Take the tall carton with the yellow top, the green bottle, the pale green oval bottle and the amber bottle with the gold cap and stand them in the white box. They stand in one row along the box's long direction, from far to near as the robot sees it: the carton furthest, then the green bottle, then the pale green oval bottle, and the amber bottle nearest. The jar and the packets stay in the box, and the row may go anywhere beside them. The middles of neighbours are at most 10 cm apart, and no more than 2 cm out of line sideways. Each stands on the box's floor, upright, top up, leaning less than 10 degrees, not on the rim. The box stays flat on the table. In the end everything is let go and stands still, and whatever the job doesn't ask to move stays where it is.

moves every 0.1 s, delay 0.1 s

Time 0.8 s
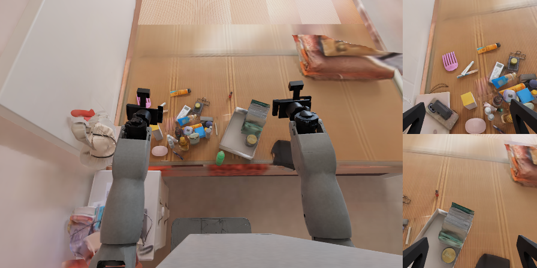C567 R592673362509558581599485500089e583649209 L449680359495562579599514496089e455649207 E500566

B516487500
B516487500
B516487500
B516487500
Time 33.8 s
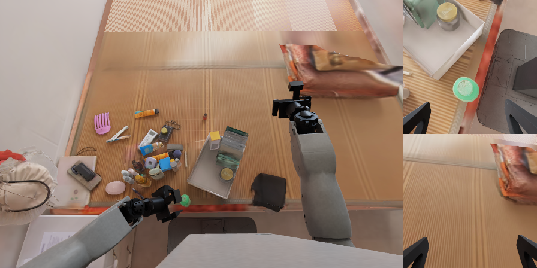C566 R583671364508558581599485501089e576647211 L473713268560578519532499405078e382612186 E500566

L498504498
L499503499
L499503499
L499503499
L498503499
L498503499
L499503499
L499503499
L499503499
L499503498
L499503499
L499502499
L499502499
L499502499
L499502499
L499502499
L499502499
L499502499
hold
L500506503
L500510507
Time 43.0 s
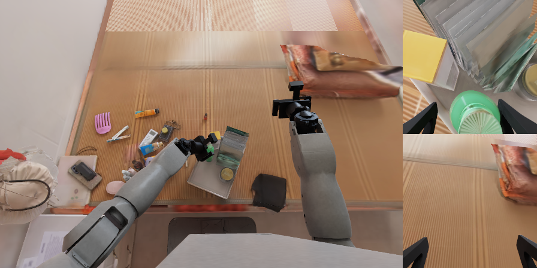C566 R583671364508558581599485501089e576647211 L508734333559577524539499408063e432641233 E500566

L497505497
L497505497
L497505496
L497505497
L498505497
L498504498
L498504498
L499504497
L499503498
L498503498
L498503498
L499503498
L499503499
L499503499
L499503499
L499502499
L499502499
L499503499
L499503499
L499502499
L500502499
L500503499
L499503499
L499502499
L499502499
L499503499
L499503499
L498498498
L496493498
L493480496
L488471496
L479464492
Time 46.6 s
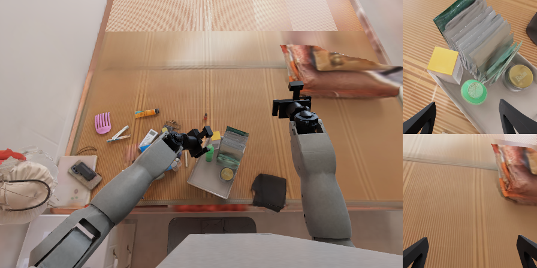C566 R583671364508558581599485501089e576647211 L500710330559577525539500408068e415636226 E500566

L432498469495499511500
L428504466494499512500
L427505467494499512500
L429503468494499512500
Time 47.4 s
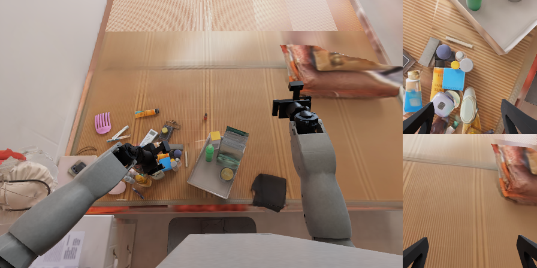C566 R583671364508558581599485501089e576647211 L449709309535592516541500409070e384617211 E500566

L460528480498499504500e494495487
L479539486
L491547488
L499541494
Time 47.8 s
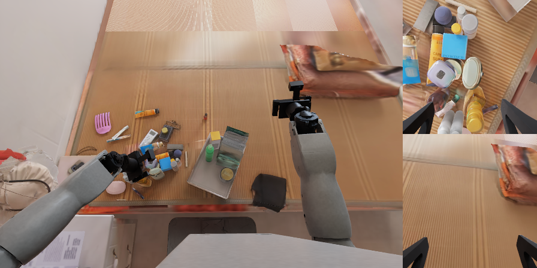C566 R583671364508558581599485501089e576647211 L434719303530594514542500409070e381614208 E500566

L503533498
L501521502
L499512506
L500506504
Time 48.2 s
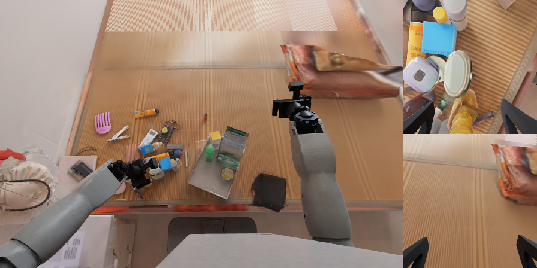C566 R583671364508558581599485501089e576647211 L435731300531594512542498409070e386620208 E500566

L499504501
L499503499
L499502499
L499502500
L500502500
L500502499
L500502499
L499502499
L499502499
L499502499
L500502500
hold
hold
hold
L499502500
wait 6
L501506503500502500500
L502510507500504500500
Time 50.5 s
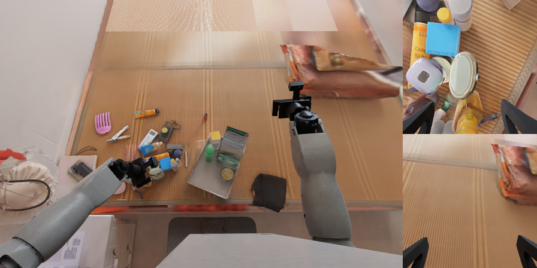C566 R583671364508558581599485501089e576647211 L434732301530594513541499409070e387620209 E500566

L508519511500508500500
L513525513500511499500
L514525513500507499500
L514521511
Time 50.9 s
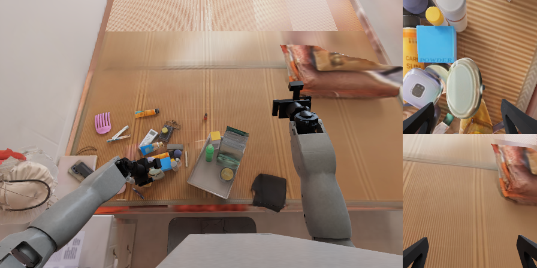C566 R583671364508558581599485501089e576647211 L436741303531595509531499405070e392624215 E500566

L510514506
L506510503
L503505501500500500460
L500502502501500500460
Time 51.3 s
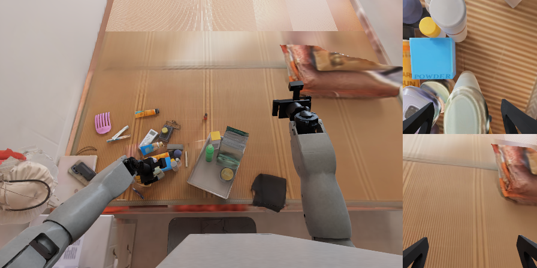C566 R583671364508558581599485501089e576647211 L441746305532594508530498405064e397628218 E500566

L500500502501500500466
L500501501500500500486
L500501500500500500489
L499500501500500500489
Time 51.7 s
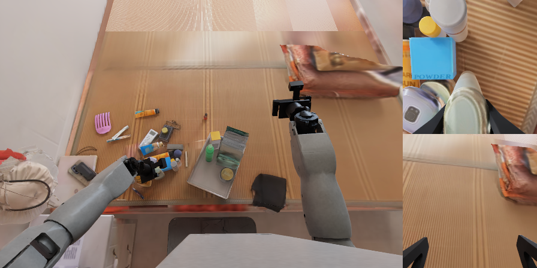C566 R583671364508558581599485501089e576647211 L441746305532594509530499405034e397627218 E500566

L498500500500500500490
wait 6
L500496501
L501491500
L500478500
L499465501
L497455501
L497453499
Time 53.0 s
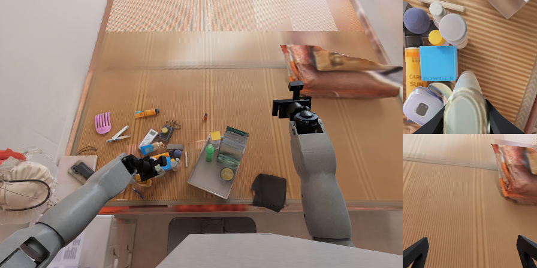C566 R583671364508558581599485501089e576647211 L442736306532594509530499405034e393624216 E500566

L512460495
L525471490500499500490
L544484483500498500490
L563492477500498498490
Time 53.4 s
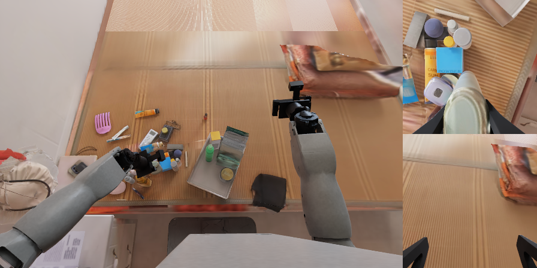C566 R583671364508558581599485501089e576647211 L444721306529595511532501405034e387619213 E500566

L575499482499497497490
L579501490499497498490
L576502509500497499490
L572499525501497498490
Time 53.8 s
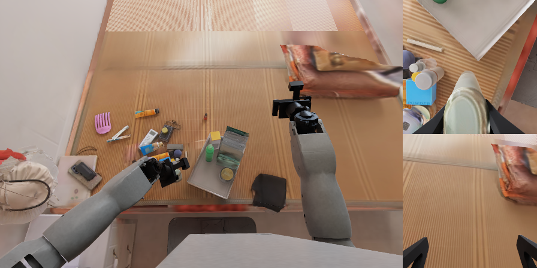C566 R583671364508558581599485501089e576647211 L471723296530595509535497407034e397628211 E500566

L559498537503496498490e550528523
L548498539503497499490e546522523
L538502527
L532502520
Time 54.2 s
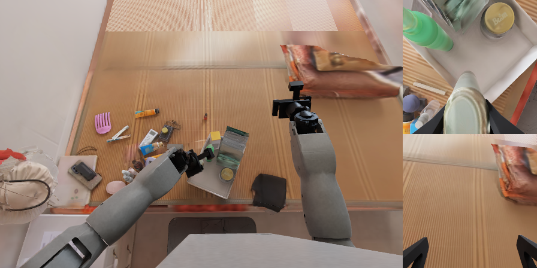C566 R583671364508558581599485501089e576647211 L495722309532594513539500408034e414637218 E500566

L519500514
L512500510
L505500506
L502500504
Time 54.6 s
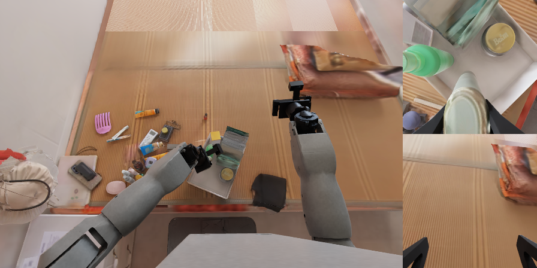C566 R583671364508558581599485501089e576647211 L502722313532594513539499408034e421639223 E500566

hold
hold
hold
hold
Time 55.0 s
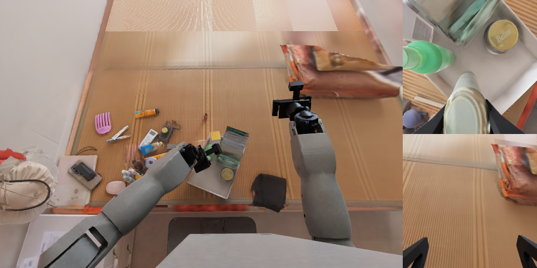C566 R583671364508558581599485501089e576647211 L501723313531594512539499408034e421639223 E500566

hold
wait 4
L499505501
L498509503
L497520504
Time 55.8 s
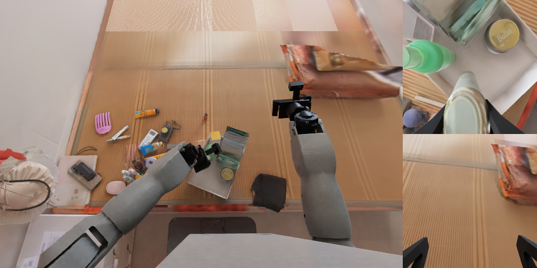C566 R583671364508558581599485501089e576647211 L500724313531594512539499408034e421639224 E500566

L499528505
L501533502
L503532501
L503529500
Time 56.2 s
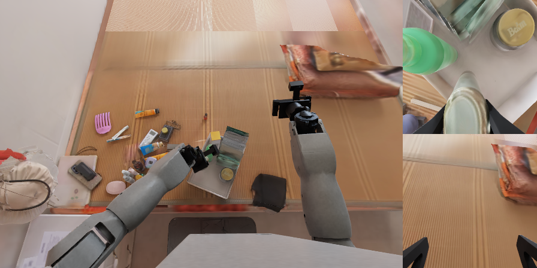C566 R583671364508558581599485501089e576647211 L498734315530595512540499408034e425640225 E500566

L503525500
L503519500
L504516501e514505500
L503510501e511504499
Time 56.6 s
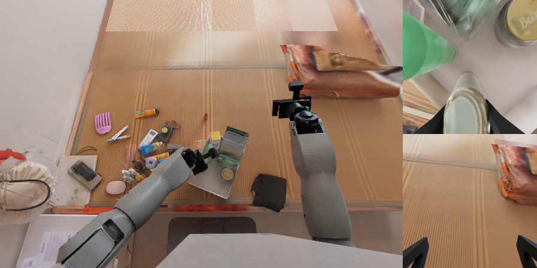C566 R583671364508558581599485501089e576647211 L498743314530595512539499408034e430642226 E500566

L505507499
L504504498500499499520
L502503499500499499520
L502503498500500499515
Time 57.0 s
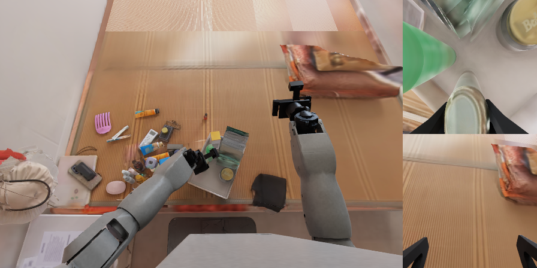C566 R583671364508558581599485501089e576647211 L499744316530594513539500408044e432642226 E500566

L501503498
L501502498
L501502498
L500503498
L500503498
L500503498
L500503498
L500503498
L500502499
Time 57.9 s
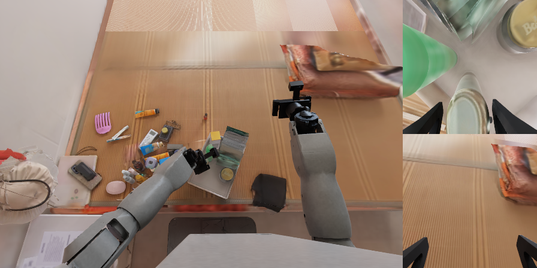C566 R583671364508558581599485501089e576647211 L500744316531594513539500408052e432642226 E500566

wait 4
L499497499
L498492499
L493481497
L491470496
L481461493500498501509
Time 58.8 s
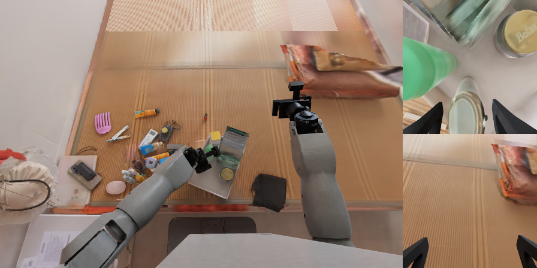C566 R583671364508558581599485501089e576647211 L501738316532594514539500408052e430642225 E500566

L477455492500496501509
L472460489501492499505
L466470486501489499500
L451484476501484499500
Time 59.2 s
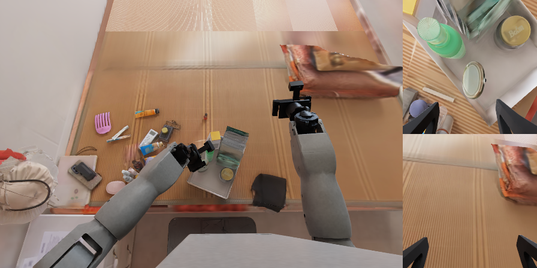C566 R583671364508558581599485501089e576647211 L492720315533593518547501412059e419639217 E500566

L441493471501481498500e485493436
L432501465501478497500e490492427
L424503462502475496500e494489422
L416502462503472496500e497486419
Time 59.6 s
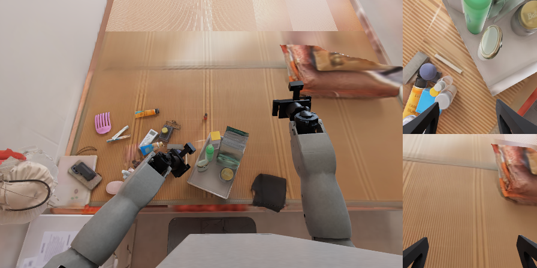C566 R583671364508558581599485501089e576647211 L474717309530592526564501423059e413637200 E500566

L408501461504470495500e502483418
L402503459504468496500e506482420
L399504457504467496500e510481423
L407507457503471496500e509483434
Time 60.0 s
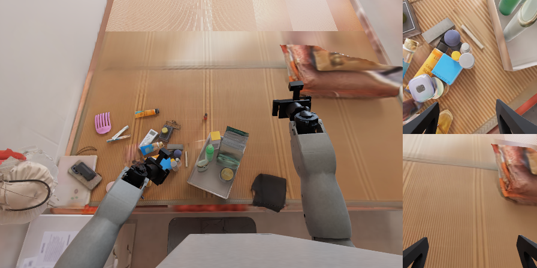C566 R583671364508558581599485501089e576647211 L451717303525589537581502442059e413633183 E500566

L416510459502476496500e508484446
L434516465501484498500e504488464
L458520474500492500500e500493481
L487520484
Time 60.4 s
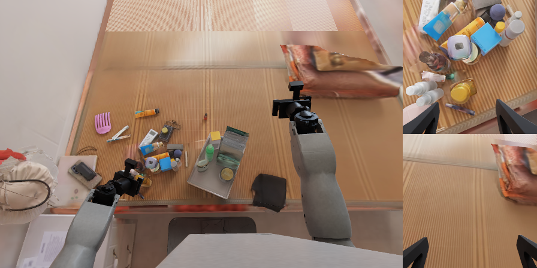C566 R583671364508558581599485501089e576647211 L424719292517587546593501464059e414629168 E500566

L500512497
L501503503
L501501503
hold
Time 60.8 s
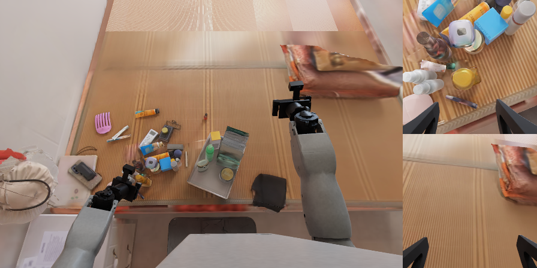C566 R583671364508558581599485501089e576647211 L422723290517587546593501464059e414628167 E500566

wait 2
L500506503
L500511506
L501521513500500499500
L502527518
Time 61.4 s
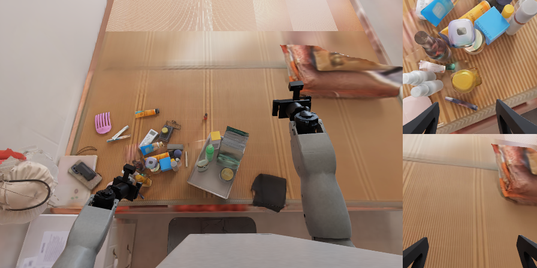C566 R583671364508558581599485501089e576647211 L422726291517587545593500464059e415630169 E500566

L502527518
L503522516
L502515511
L501511506
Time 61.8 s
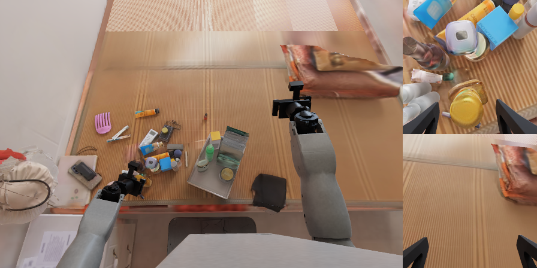C566 R583671364508558581599485501089e576647211 L423736296518587545593499464059e418634177 E500566

L500505504501500500460
L500503501501500500460
L501501500500500500466
L500501500500500500483
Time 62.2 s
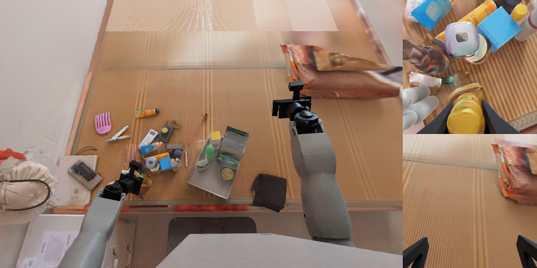C566 R583671364508558581599485501089e576647211 L423737297518587546593499464029e418635178 E500566

L500501500500500500483
L500502500500500500483
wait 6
L500497499
L500492499
L500480500
L501468502
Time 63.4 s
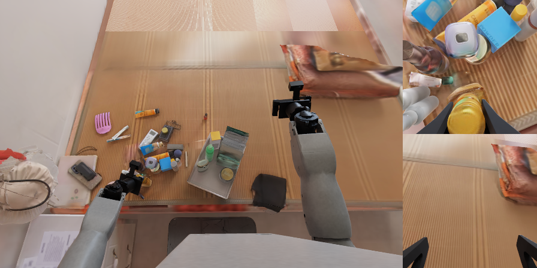C566 R583671364508558581599485501089e576647211 L424736298518587546594499465029e418635178 E500566

L500458502
L500453501
L509459501500502500490
L520467501
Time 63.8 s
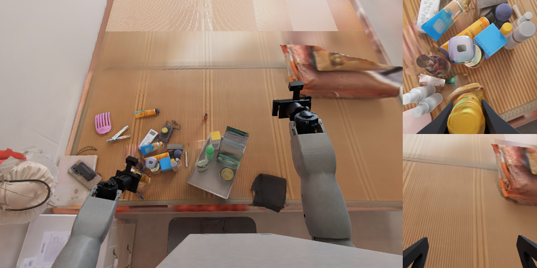C566 R583671364508558581599485501089e576647211 L425721298518587546594499465029e416632173 E500566

L539479500500505500490
L551485502501507500490
L564493502501508499490
L567496505501508499490
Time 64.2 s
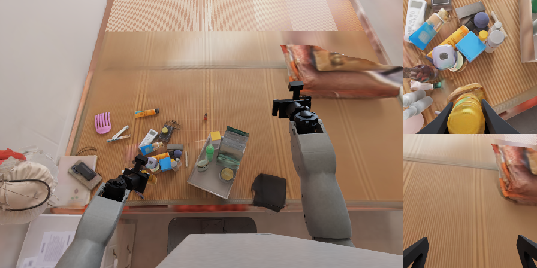C566 R583671364508558581599485501089e576647211 L439715296521588543591499458029e416631171 E500566

L567496508501509500490
L567496508501509500490
L562496509502508500490
L560496509502507500490
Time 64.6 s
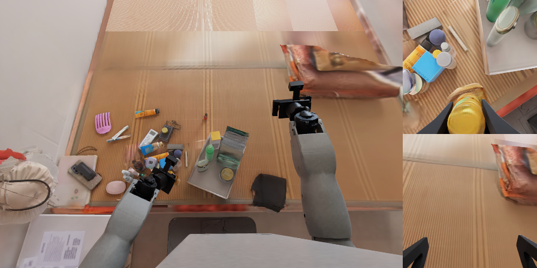C566 R583671364508558581599485501089e576647211 L467716296527588539584498446029e423635175 E500566

L551498507501505500490
L544498507501504500490
L535499505
L526499505
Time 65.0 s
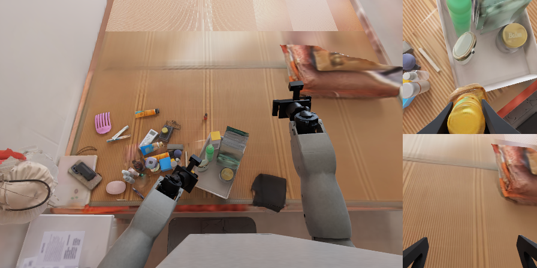C566 R583671364508558581599485501089e576647211 L488716297530588538580498440029e430639180 E500566

L517498505
L512498503
L505499502
L501499502
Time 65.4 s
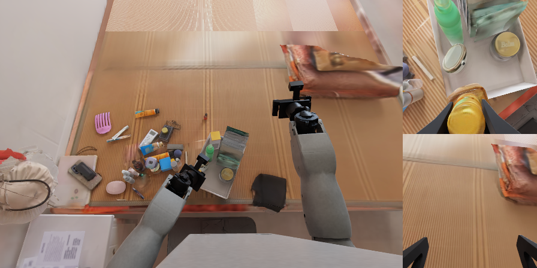C566 R583671364508558581599485501089e576647211 L494716298530587538580499440029e435641181 E500566

hold
L499499502
L499499502
L499498502
L500498502
L500498502
L500498502
L500498502
L500498502
L500499501
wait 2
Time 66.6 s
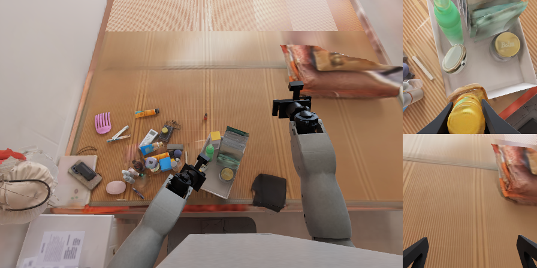C566 R583671364508558581599485501089e576647211 L494716299530588538580499440029e435641181 E500566

hold
L499504503
L499507505
L498519506500501500490
L499528508
L499533505
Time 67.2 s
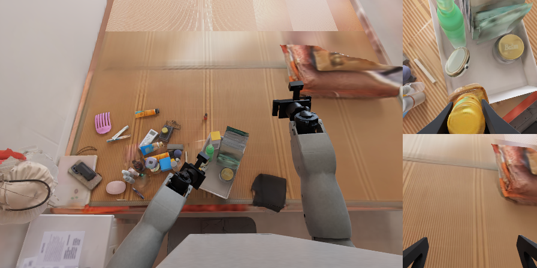C566 R583671364508558581599485501089e576647211 L493718301530587539580500440029e436642183 E500566

L500534501
L502531498
L503526499
L502519501
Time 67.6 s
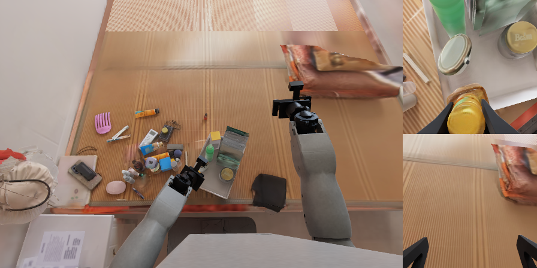C566 R583671364508558581599485501089e576647211 L493732301530588538580499439029e438643187 E500566

L501516502
L501511502
L501508500
L501504500500501499520
